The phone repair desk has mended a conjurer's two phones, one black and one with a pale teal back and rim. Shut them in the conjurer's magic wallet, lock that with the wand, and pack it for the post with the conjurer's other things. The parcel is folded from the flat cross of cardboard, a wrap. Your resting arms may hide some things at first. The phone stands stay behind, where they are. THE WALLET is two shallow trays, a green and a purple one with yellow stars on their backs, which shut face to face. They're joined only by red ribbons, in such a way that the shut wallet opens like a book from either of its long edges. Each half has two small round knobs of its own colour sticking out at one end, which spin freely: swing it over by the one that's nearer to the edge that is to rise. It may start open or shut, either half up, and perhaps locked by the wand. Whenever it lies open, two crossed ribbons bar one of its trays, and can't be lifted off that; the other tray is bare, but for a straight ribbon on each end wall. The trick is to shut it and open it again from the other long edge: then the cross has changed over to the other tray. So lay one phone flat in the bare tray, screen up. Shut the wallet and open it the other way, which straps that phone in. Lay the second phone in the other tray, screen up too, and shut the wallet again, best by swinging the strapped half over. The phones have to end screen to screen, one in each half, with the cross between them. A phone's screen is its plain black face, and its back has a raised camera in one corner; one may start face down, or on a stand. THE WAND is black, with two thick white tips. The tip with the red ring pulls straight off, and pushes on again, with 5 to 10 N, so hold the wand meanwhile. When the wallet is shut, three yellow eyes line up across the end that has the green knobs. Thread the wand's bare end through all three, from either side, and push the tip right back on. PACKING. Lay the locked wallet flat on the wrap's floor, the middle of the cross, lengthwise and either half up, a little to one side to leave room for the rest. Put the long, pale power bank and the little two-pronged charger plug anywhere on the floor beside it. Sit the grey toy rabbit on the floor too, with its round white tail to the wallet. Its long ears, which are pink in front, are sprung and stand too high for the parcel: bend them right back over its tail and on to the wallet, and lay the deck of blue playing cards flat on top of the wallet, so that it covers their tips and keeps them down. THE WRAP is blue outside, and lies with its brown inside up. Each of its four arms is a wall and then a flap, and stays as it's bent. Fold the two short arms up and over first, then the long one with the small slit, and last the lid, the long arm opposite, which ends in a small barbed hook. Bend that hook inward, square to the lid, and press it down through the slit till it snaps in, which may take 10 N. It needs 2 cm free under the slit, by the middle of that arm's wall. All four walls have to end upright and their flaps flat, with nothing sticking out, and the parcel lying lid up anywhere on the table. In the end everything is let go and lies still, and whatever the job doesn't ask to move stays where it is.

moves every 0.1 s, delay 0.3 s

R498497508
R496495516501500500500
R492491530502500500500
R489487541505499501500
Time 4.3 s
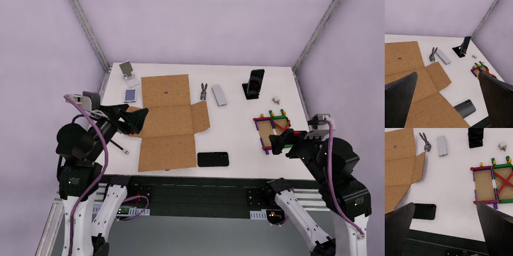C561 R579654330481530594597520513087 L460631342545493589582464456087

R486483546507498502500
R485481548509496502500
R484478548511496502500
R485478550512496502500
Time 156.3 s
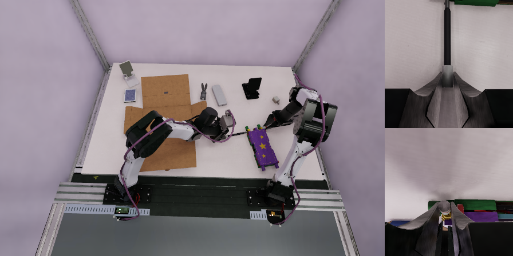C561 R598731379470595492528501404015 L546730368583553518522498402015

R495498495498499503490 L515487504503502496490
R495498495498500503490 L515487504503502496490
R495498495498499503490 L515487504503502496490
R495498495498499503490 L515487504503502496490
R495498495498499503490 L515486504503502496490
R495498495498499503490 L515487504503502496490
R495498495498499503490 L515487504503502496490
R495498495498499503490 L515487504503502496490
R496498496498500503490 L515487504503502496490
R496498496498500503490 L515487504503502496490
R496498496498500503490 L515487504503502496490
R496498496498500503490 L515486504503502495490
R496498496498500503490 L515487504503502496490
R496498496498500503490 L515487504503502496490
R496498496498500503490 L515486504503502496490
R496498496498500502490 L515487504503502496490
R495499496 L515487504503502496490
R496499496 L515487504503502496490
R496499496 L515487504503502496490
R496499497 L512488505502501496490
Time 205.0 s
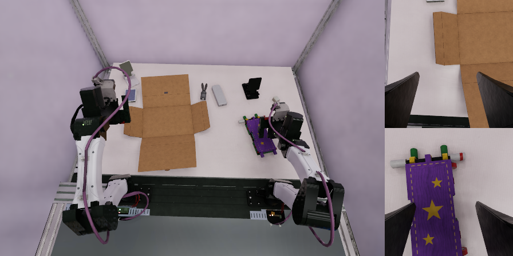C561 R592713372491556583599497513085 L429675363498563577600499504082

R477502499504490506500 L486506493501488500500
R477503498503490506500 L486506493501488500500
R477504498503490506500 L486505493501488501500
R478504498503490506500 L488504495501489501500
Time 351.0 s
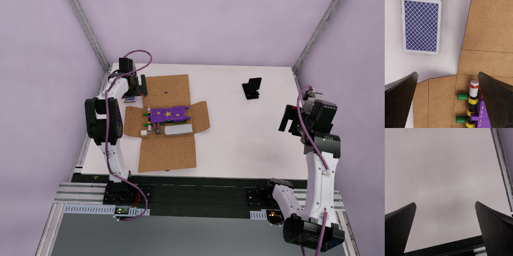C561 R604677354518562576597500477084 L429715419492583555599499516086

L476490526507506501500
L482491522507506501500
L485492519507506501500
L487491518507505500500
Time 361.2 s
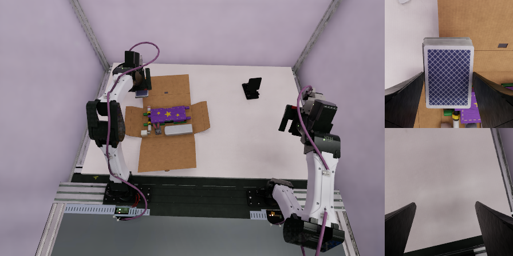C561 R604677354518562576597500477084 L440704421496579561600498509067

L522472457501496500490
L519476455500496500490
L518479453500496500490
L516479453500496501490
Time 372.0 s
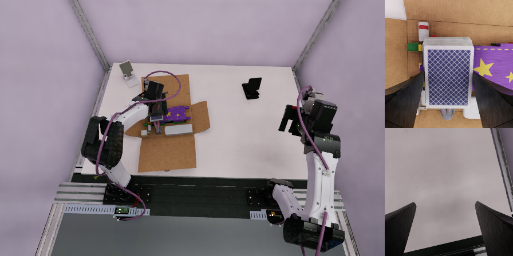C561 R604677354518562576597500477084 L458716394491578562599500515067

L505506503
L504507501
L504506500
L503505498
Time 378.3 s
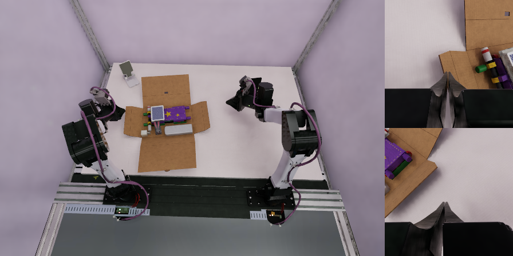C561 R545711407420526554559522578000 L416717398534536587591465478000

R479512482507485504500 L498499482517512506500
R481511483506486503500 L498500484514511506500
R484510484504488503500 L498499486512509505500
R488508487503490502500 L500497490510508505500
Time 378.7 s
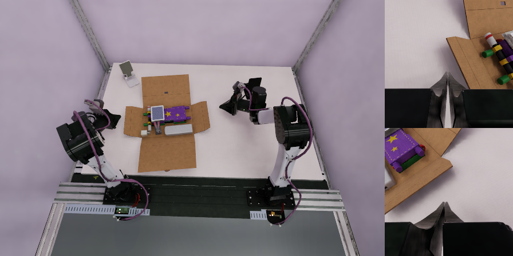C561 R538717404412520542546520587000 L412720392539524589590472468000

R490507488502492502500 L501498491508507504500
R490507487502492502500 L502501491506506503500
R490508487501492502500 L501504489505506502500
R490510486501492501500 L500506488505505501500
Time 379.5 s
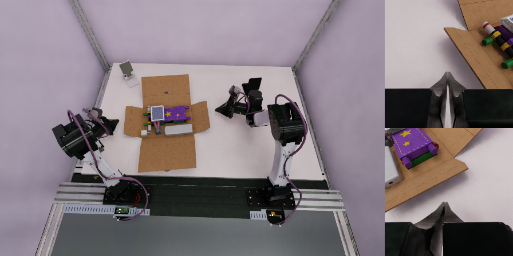C561 R533720401407515533535516592000 L410723387544515589589481459000

R496505490499496500500 L502500494501503500500
R496506490499496500500 L502501494501503500500
R496506490499496500500 L502501494500503500500
R496506490498496500500 L502501494500503500500
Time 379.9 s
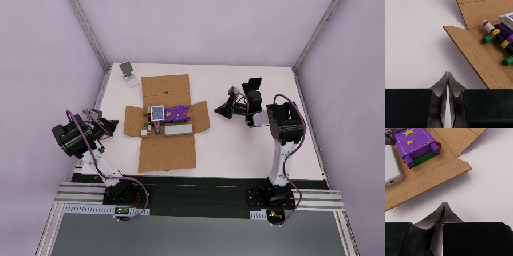C561 R532721401406514532534515593000 L410723386545513589589483458000

R496506490498496500500 L502501495500503499500
R496506490498496500500 L502501495500503499500
R496506490498496500500 L502501495500503499500
R496506490498496500500 L502501495500503499500
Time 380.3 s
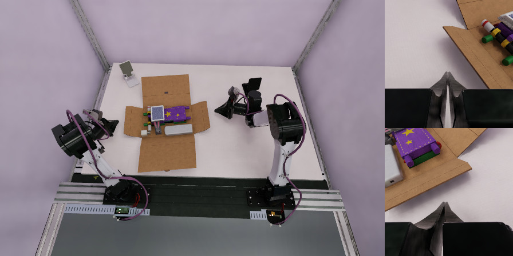C561 R532721401406514532533515593000 L410723386545513589589484457000

R496506491498496500500 L502501495500503499500
R497506492498497500500 L502501495500503499500
R498505495 L502501495500503499500
R500504497 L502501495
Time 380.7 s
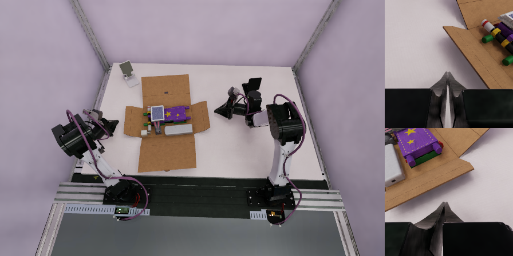C561 R532721400406514531532515593000 L410723386545513589589485457000

R500504498 L501502496
R500504498 L502502497
R500504498 L501502498
R500504498 L501502498
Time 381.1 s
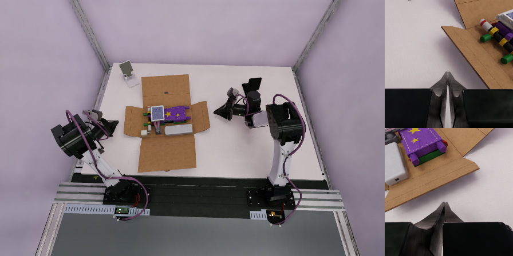C561 R531721399405513528530515594000 L410722386546512588588485456000

R500504498 L501502498
R500503498 L501502499
R500502499 L501502499
L500502499
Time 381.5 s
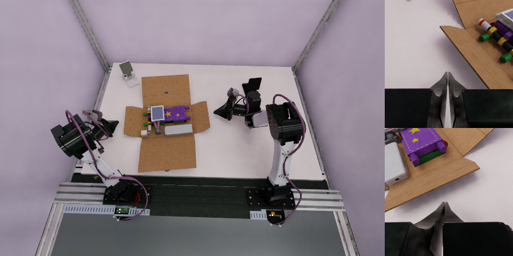C561 R531721398405513528530515594000 L410722385547512587588485455000

L500502499
L501502499
R497502499 L506504500498501498500
R493504497500499500500 L510505501498502498500
R486507495500497500500 L519508503497505497500
R480508494500496500500 L527510504496506496500
R478502496502495500500 L531506505497507497500
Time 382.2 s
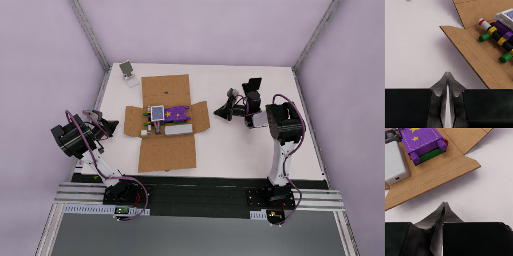C561 R531722398405514528530516594000 L410722385547512587588485455000

R477494499504495501500 L529500504498507499500
R480481504508497502500 L522490504501505501500
R483472508510497503500 L517481504504504503500
R483467510511498503500 L518475503506504504500
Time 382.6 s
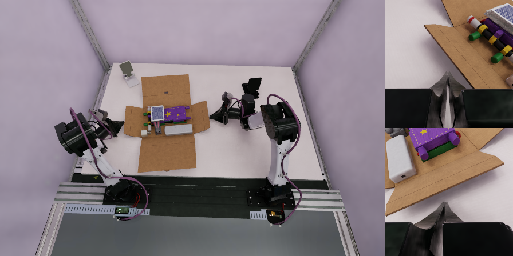C561 R525726394404516521524520595000 L417725386554513583584482449000

R482461511513497504500 L521472503507505505500
R477457510514496504500 L523473503507506505500
R475454509515496504500 L525475503506506504500
R477456509514496505500 L522480503505506503500
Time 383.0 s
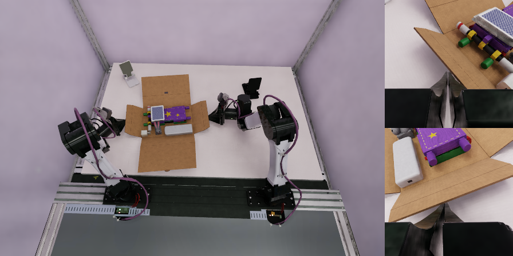C561 R520725392403515517520518596000 L422721387557512581582487444000

R481459508513497504500 L518486502503504502500
R485462509512498504500 L514490502502503501500
R487463510511499504500 L513491502
R488464510511499504500 L512491502502502501500
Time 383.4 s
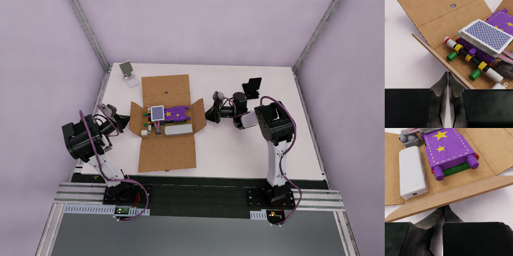C561 R514722392402513513515514598000 L428715387562510578578494438000

R487464509511499504500 L512491502502503501500
R487464509511499504500 L512491502502503500500
R488465510510499504500 L511492502
R490466510510500504500 L509492501
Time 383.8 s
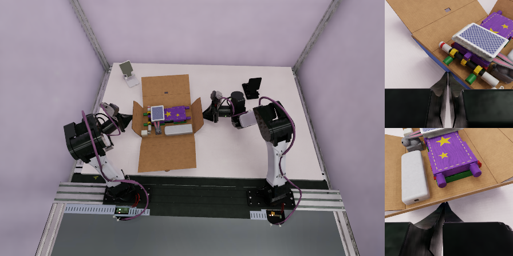C561 R511720391401512511513511599000 L432713388564509576576496436000

R492468510510500504500 L507492501
R494470510509501504500 L505493501
R495470510509501504500 L505493501
R495470510509501504500 L505493501
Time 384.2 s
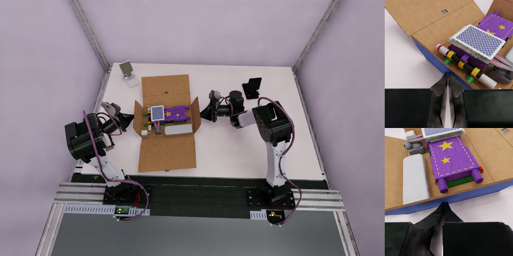C561 R510719391401511510511510599000 L433713388566509575575497434000

R495470510509501504500 L505493501
R495470510509501504500 L505493501
R495470510509501504500 L504493501
R495470510509501504500 L503494501
R495470510509501504500 L501497501
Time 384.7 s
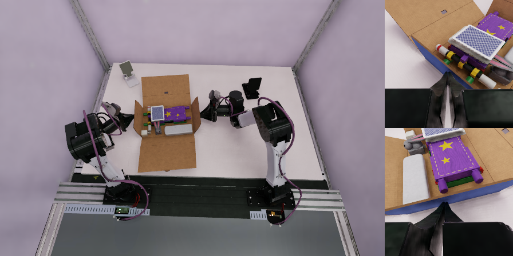C561 R510719391401511510511510599000 L434713388566509575575496434000

R495470510509501503500
R496474508507501503500
R498482506505501502500
R500493503
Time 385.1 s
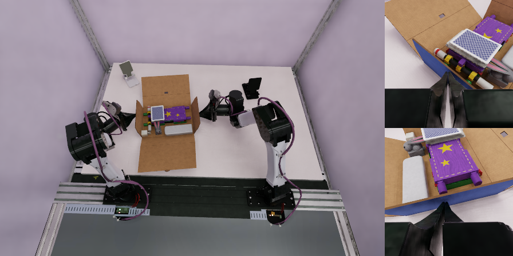C561 R509717392401510510511508599000 L435711388567508574574497433000

R501500502
R501501502
R501501502
R501501502
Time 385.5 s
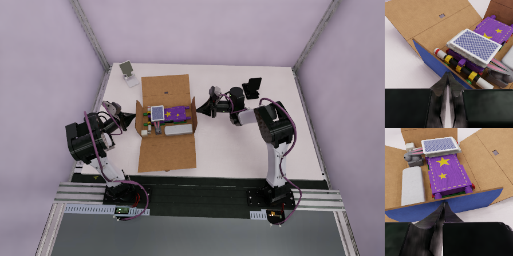C561 R508711394401507510510501599000 L435711388567508574575497433000

R501501502
R501501502
R501501502
R501501502
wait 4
R501502500
hold
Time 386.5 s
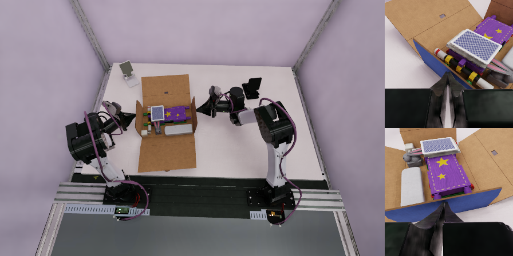C561 R508711394401507511511502599000 L435711388566508574575497434000

R499501499 L501500500
R497501499 L502500500500501501500
R493500498500498500500 L507500501500502501500
R489499497 L510499501500504501500
R486499497501496500500 L514498501500505501500
R483501496501496500500 L515498501500506501500
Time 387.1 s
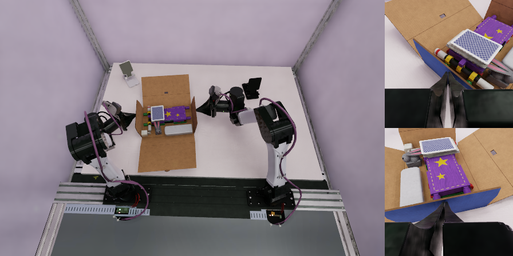C561 R508711394401507511512502599000 L435711388566508575575497434000

R483504496500495500500 L516498502500506501500
R483508495500495500500 L516499502501507500500
R484513495499496499500 L516499503500507500500
R484518495498496499500 L519500502500509500500
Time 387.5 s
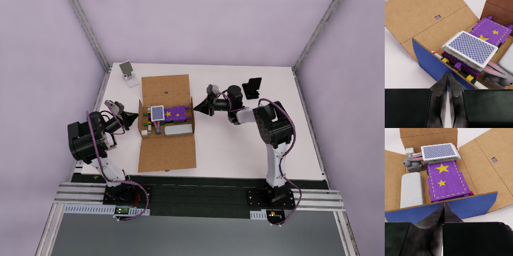C561 R504708394401506509509499600000 L438711388568508573573497432000

R485523495497496498500 L520502502499509500500
R487525497496496498500 L520504502499510499500
R489527498496497498500 L519509501497509498500
R490531496494497497500 L519512501495509498500
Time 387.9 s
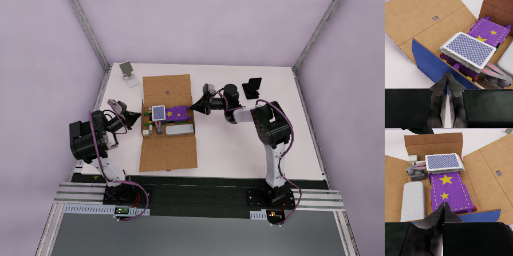C561 R500706394400504506506496600000 L441711389569508572572498430000

R492536494492498496500 L518516499493508497500
R494542493491498495500 L517520497491508496500
R496548492489498494500 L515523496489507496500
R498552491487499493500 L513524495488506495500
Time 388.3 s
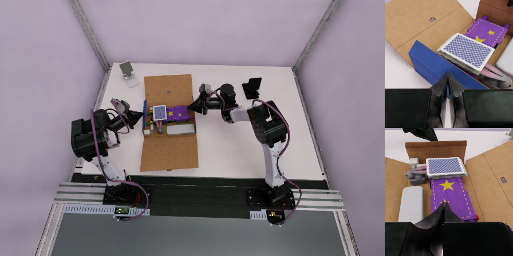C561 R496707394400504503503495600000 L444711390572508569569499428000

R500555491486499492500 L512523494488505495500
R503557490485500492500 L510523492487504495500
R504560490483500491500 L509524491486504495500
R505563489482501490500 L508525491485503495500
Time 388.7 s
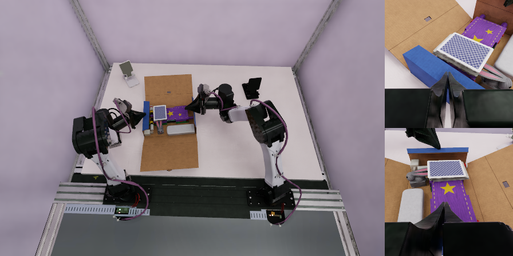C561 R494707394400503501501495600000 L446713391574508567567498426000

R506565489481501490500 L508526490484503495500
R507567488481501489500 L508527490484503495500
R508569488480501489500 L508528489483503494500
R508569488480501489500 L508528489484503494500
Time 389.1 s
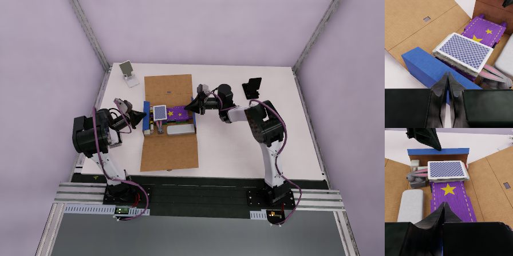C561 R493707394400502501501494600000 L447713391574508566567499425000

R509568488480501489500 L508528489484503494500
R509568488480501489500 L508528489484503494500
R509568488480501488500 L508527489484502494500
R509568488480501488500 L508527489484502494500
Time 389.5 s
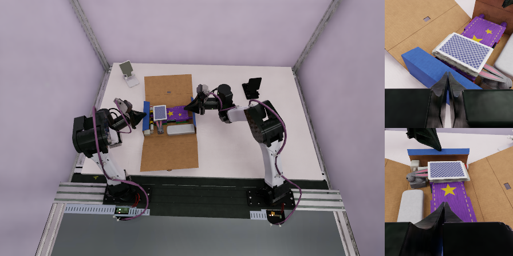C561 R493707393400502501500494600000 L447713391574508566567498425000

R509568488480501488500 L508527489483502494500
R510568488480501489500 L508527489483502494500
R510568488480501489500 L508527489483502494500
R509568488480501489500 L508527489483502494500
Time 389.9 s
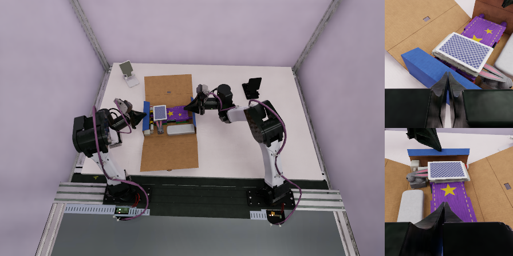C561 R493707393400502500500494600000 L447713391575508566566499425000

R507568487480501489500 L508527489483502494500
R505568487480501489500 L508527489483502494500
R503567487481500489500 L508527489483502494500
R502567487481500489500 L508527489483502494500
R501566487481499489500 L507527489483502494500
R500564487482499489500 L507527489483502494500
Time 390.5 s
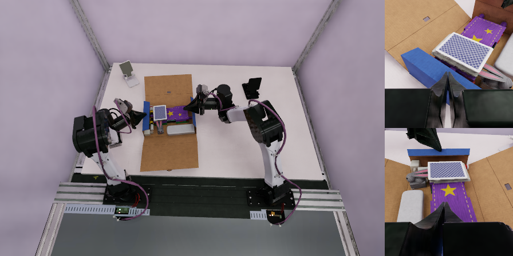C561 R492707393400502500500494600000 L447713391575508566566499425000

R500562487482498490500 L508527489483502494500
R500559488484498490500 L508527489483502494500
R499555488485498491500 L508527489483502494500
R500549489487498492500 L508527489483502494500
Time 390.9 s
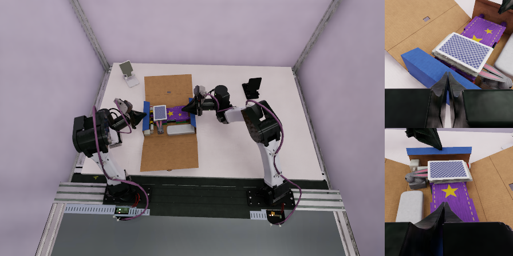C561 R490709393400503500500495600000 L447713391575508566566499425000

R499544488488498493500 L507527489483502494500
R499542488489498493500 L507527489483502494500
R499540489490498493500 L507527489483502494500
R500540489490498493500 L508527489484502494500
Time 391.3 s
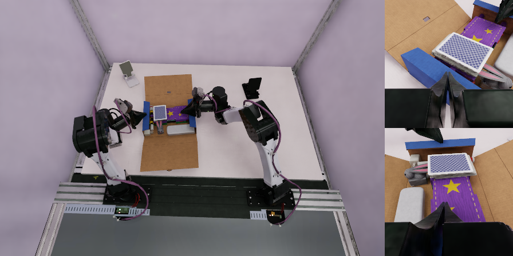C561 R489714393400505499499500600000 L447713391575508566566499425000

R500539489490498494500 L508527489483502494500
R500539489490498494500 L508527489483502494500
R501539489490498494500 L507527489484502494500
R501539489490498494500 L507527489484502494500
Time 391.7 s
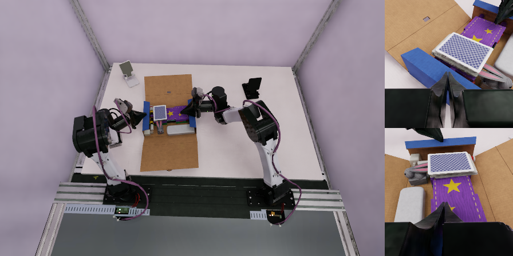C561 R489714393400506499499501600000 L447713391575508566566499425000

R501539489490498494500 L507527489483502494500
R501539489491498494500 L508527489483502494500
R501539489491498494500 L508527489483502494500
R501539489490498494500 L508527489483502494500
R501539489490498494500 L507527489484502495500
R501539489490498494500 L507527489484502495500
R501539489490498494500 L507527489483502494500
R501539489490498494500 L508527489483502494500
R501539489490498494500 L508527489483502494500
R501538489491499494500 L507527489483502494500
R502538489490499494500 L507527489483502495500
R502538489490499494500 L508527489484502495500
R503534491491499494500 L507527489483502494500
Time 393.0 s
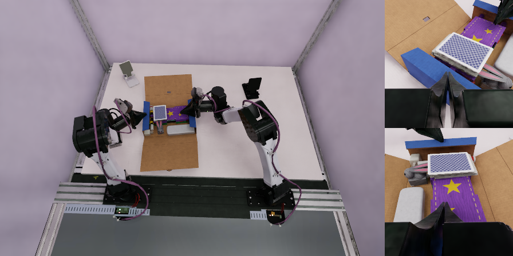C561 R488715393400506498498500600000 L447713391575508566566499425000

R504530493492500495500 L507527489484502495500
R504520496495500497500 L507527489484502495500
R505510499497501498500 L507527489484502495500
R511499501499502499500 L507527489484502495500
R517489502500503500500 L507527489484502495500
R527478500498506500500 L507527489484502495500
R534466498497509500500 L508527489484502495500
R535457502493512500500 L507527489484502495500
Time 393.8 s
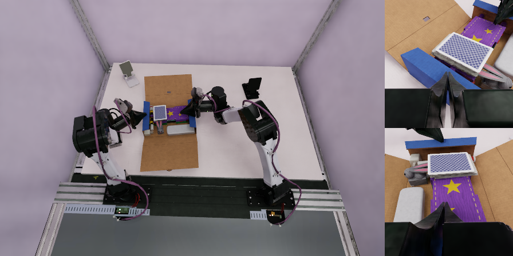C561 R488715393400506498498501600000 L447713391575508566566498425000

R532454507491515501500 L507527489484502495500
R525465514485516500500 L507527489484502495500
R522481520480518499500 L507527489484502495500
R520496529476519499500 L507527489484502495500
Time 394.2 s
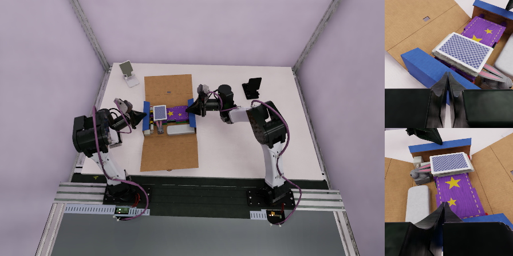C561 R496706392400506505505505600000 L447713391575508566566498425000

R518499537476520500500 L507527489484502495500
R516497545479520501500 L507527489484502495500
R514501551480521502500 L507527489484502495500
R513514552479520502500 L507527489484502495500
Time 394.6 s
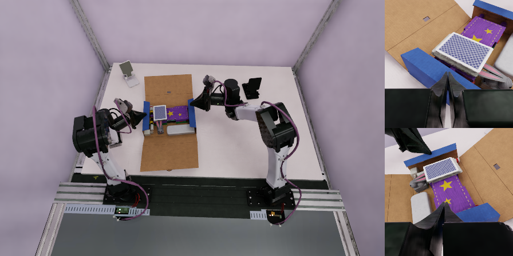C561 R501700397402509519520521596000 L447713391575508566566498425000

R513526552478519502500 L507527489484502495500
R512527543481516502500 L507527489484502495500
R512525543484515502500 L507527489484502495500
R511521544486514503500 L508527489484502495500
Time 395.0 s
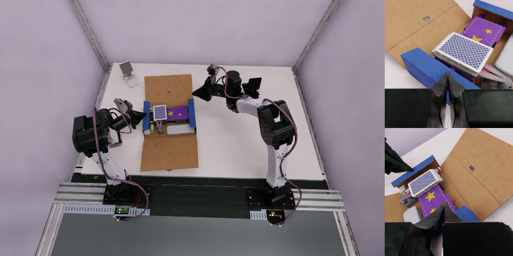C561 R504696409406511532534534588000 L447713391575508566566498425000

R510518546489514504500 L507527489484502495500
R510522547489514504500 L507527489484502495500
R511527546489513503500 L507527489484502495500
R510527546490512503500 L507527489484502495500
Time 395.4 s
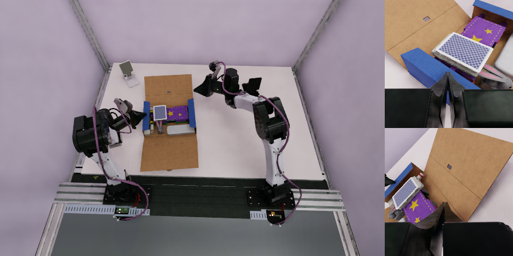C561 R506704423412516544546550573000 L447713391575508566566498425000

R509520534493509503500 L508527489484502495500
R509519529495508502500 L508527489484502495500
R508516526497507502500 L507527489484502495500
R506514527499506502500 L507527489484502495500
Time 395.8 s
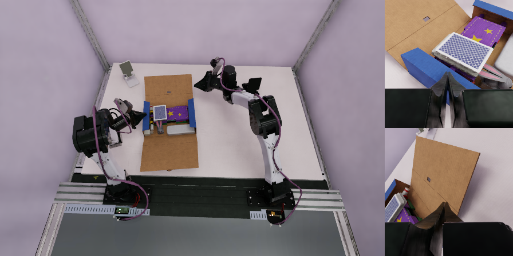C561 R506710434416518551552557564000 L447713391575508566566498425000

R507515525499506502500 L507527489484502495500
R508515521498505502500 L507527489484502495500
R508513518499505502500 L507527489484502495500
R508510516500504501500 L507527489484502495500
